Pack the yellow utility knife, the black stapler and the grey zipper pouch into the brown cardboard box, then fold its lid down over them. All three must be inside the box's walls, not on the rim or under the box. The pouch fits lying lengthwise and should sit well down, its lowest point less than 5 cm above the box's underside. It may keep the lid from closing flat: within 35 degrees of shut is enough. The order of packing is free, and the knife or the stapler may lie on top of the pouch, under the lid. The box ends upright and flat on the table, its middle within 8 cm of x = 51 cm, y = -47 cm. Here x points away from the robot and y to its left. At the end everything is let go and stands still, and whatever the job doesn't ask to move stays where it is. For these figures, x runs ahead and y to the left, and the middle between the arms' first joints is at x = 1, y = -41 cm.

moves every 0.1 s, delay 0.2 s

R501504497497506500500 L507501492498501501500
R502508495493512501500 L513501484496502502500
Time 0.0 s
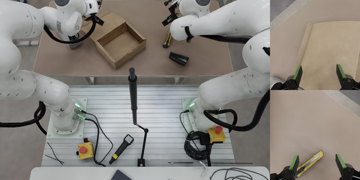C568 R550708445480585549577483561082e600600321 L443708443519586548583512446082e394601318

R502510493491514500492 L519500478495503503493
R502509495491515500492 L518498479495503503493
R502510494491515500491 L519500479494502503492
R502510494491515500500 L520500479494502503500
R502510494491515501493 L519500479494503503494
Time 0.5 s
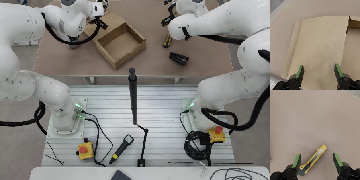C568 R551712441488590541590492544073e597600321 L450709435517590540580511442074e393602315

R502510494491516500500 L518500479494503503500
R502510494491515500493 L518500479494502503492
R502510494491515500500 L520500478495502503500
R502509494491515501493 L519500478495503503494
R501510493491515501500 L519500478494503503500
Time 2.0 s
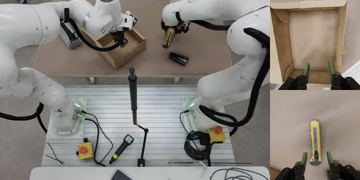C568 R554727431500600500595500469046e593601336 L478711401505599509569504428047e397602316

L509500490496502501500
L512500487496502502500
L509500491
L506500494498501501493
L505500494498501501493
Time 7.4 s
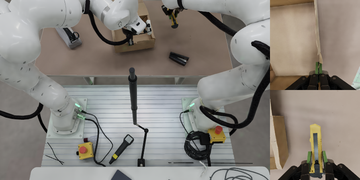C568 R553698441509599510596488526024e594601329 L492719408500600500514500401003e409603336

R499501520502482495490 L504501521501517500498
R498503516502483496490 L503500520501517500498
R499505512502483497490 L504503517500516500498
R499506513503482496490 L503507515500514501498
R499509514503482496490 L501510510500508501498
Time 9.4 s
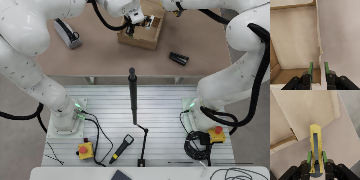C568 R552702459512596526554471579024e593602340 L495713421500600500473500404030e412605343

L499492500
R500498499 L499494499
L499497500
L500499500
hold
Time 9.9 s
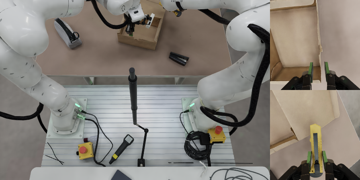C568 R552701459512596527554471579024e593602339 L495710421500600500473500404030e412605342

hold
L490493501500501500500
L480486502500502500500
L470479504500503500507
L470479503500504500507
L474482503500503500505
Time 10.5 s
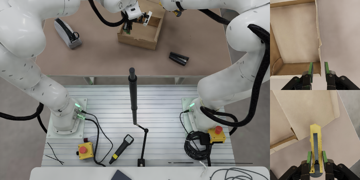C568 R552701459512596526554471579024e593602339 L489706422500600500471500404032e410604340

L474483503500503500500
L472481502500503500500
R486502498500497500490 L468483503499504500509
R472504496500495499490 L467486504499504500508
R462505494501494499490 L466489505500504500506
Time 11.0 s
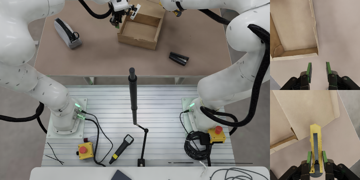C568 R551701459512596527553471580024e593602339 L475696424500600501465500406039e403602332

R478504498501497498490 L479493502
R480503499501497499490 L478497501500503500506
R473504498501495498490 L473502503500506500506
R462505495501493498490 L462503506500507500500
R476504497501496499490 L474501504501505500500
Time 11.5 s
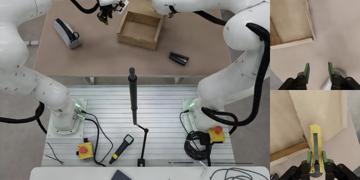C568 R537703456511595528546470584024e591603342 L461692426500600500458500409050e398601326

R479503499501497499490 L478504502500504500505
R473504498501495499490 L474509504500505500505
R461506495501493498490 L463511507500506500500
R476504498501496499490 L475507504501505500500
R478504499501497499490 L478506503501505500506
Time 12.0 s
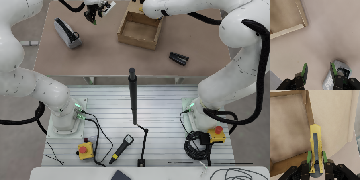C568 R521705454510595530536468588024e587605347 L446694428500600499449499414057e395601323

R472506497501495499490 L472508504501506500506
R461509495501493498490 L462511506501506500500
R476506498501496498490 L475507503501504500500
R490516503 L479507503500504500505
R497528503 L472508504500506501505
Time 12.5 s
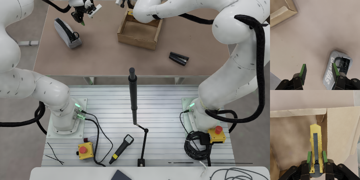C568 R506708451509594532527467590024e583608353 L431698431500600500441500419063e392601321

R493540503501499500490 L461511506500507500500
R494526503 L476507504501504500500
R498522504 L480506503501504500506
R500526503 L474507504501506501506
R500540503 L462511506500506500500
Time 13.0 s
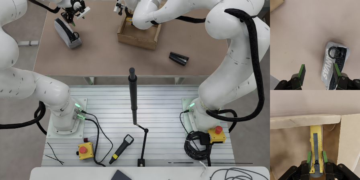C568 R503720452510594532525466591024e580612360 L418701433500600500434500425069e391601321

R499528504 L474508504500504500500
R500512504 L482507504500504500500
R499506501 L480507504500505501500
R500508500500500500514 L470509505500505500505
R500507501500500500511 L470509505501505500505
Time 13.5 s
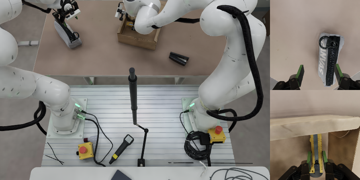C568 R504732453509594533525466591024e578615365 L406705435500600500428500431075e389601322

R499501502501500501511 L475507504501505500506
L476508504500505501500
R499488499 L486505503
R500476499 L495502503
R500464497 L502500501
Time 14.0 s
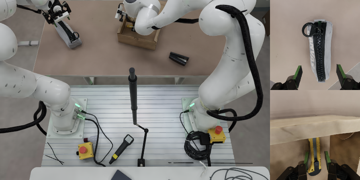C568 R503733453509594533526466591035e578615365 L392708437500600500422500437082e388602324

R500465496
R500467497
R503468495
R506467491
R507470490499500500500
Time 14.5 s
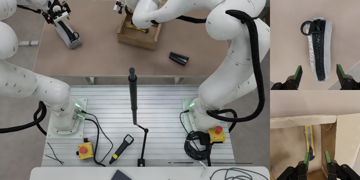C568 R503716452509594533526465590035e581610357 L392709437500600500422500438082e388602325

R513476486498500500500
R518481483497501501500
R522486480497501501505
R520488480498500501505
R519496480497501501506
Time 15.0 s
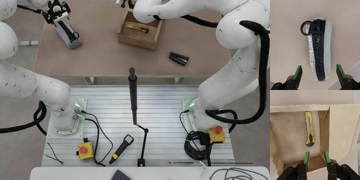C568 R509702446509595531527468591036e585605346 L392709437500600500422500438082e388602325

R520500481497501501500
R521504481497501501500
R521505481497501501500
R520508481497501502505
R520509482496501502505
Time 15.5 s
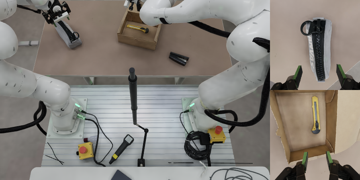C568 R520701435509596526529473592042e590601333 L392709437500600500422500438082e388602325

R519511482497501502505
R518511483497502502500
R518511482497501502500
R519511482497501501500
R519510482497501501504
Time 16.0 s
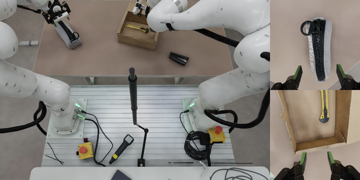C568 R530706426507598519532479593049e593600324 L392709437500600500422500438082e388602325

R518511482497501502500
R518510482497501502507
R519510482497501502500
R519510481497501501500
R519511482497501502500
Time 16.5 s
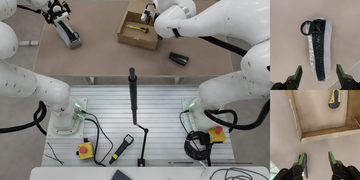C568 R540711416506599513534486593055e597601316 L392709437500600500422500438082e388602325

R519511482497502501500
R518510482497502502500
R519510482497501501506
R519510482497501502506
R519510482497501501506
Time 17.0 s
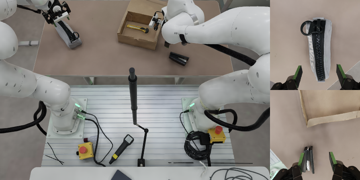C568 R549716407504600507537492592057e601602308 L392709437500600500422500438082e388602325

R518510482497501502500
R511506489
R509505491
R509505491499501500500
R512507489498501501500
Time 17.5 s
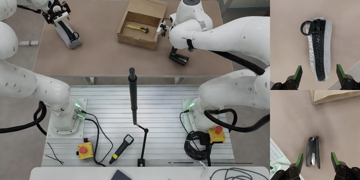C568 R558720399502600503539497592064e606603301 L392709437500600500422500438082e388602325

R508504493
R505503495
R505503494499500500500
R505503494
R505502495499501501500
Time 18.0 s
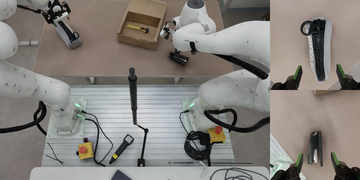C568 R562723395501600501540499592064e607605298 L392709437500600500422500438082e388602325

R505503495
R505503495499500500500
R503502497
hold
hold
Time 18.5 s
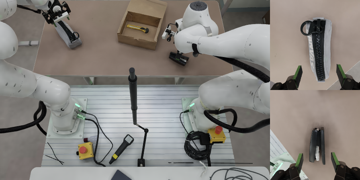C568 R564724393501600499540501592064e608605296 L392709437500600500422500438082e388602325

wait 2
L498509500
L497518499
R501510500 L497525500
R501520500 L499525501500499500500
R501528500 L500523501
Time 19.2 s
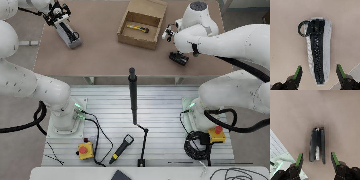C568 R564724392501600499540501592064e608605297 L391713437500600500422499438082e389602326

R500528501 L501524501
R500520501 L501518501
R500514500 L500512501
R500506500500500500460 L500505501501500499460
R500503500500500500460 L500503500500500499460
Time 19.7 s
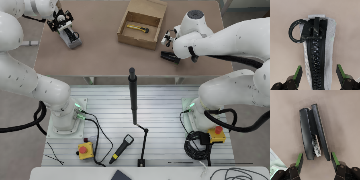C568 R565736392501600498540501592064e605602305 L391724437499600500422499437082e390602332

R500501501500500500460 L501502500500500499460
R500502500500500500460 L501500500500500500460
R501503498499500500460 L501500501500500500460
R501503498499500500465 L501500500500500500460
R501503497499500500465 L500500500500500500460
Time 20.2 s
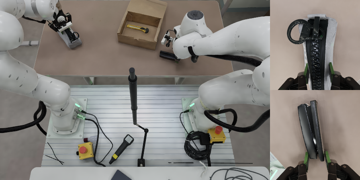C568 R565736393501600499540501592035e605602306 L391725437500600500422500437047e390602332

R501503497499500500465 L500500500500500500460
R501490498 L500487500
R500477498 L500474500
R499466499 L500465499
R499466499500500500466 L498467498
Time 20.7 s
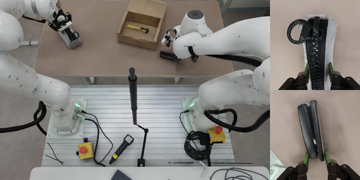C568 R565735393501600498540501592035e605602305 L391723437500600501422500437047e390602332

R500483499500500500466 L499484499
R500495500500500500467 L499495500
L499502500
hold
R499499502
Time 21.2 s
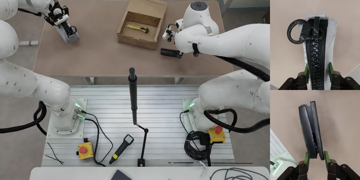C568 R565725392501600498540501592034e609605296 L391713437500600500422500437047e389602326

hold
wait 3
R493492508502500500490
R486485516503499499490
R481479522503499499490
R481480522502499498490
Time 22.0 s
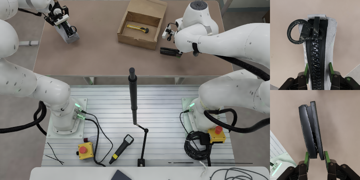C568 R563723395501600500539499592034e608605297 L391713437500600500422500437047e389602326

R482479522503499498490
R482479521504499498490
R482479521504499499490
R489487514
R488489515502500498490
